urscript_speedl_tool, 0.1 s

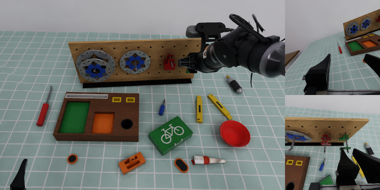R 175 408 452, -6 77 64, 100 0 9, 31. L -281 400 145, -7 25 96, 95 32 -2, 100. Camera 551, 2 78 63, 100 -3 0

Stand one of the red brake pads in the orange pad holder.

speedl(in_tool([0.076, -0.080, -0.060, 0.05, -0.03, 0.02]), a=5) # right
rq_move(175) # right
speedl(in_tool([0.000, 0.000, 0.000, 0.00, 0.00, 0.00]), a=5) # left
rq_move(0) # left
